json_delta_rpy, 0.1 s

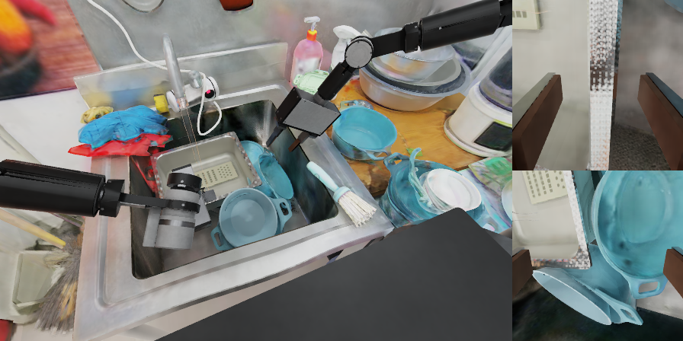R 553 -273 264, 11 48 -87, -13 -86 -49, 74. L 507 4 167, 39 1 -92, -92 -4 -39, 42. Base. Head -22 53. Camera 130 -21 772, 57 -23 -79, -37 -93 1

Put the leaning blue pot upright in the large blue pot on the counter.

{"left": {"position": {"x": 2.9, "y": 0.6, "z": -8.7}, "rotation": {"roll": -0.1, "pitch": 0.2, "yaw": 0.1}, "grip": 0.55}}
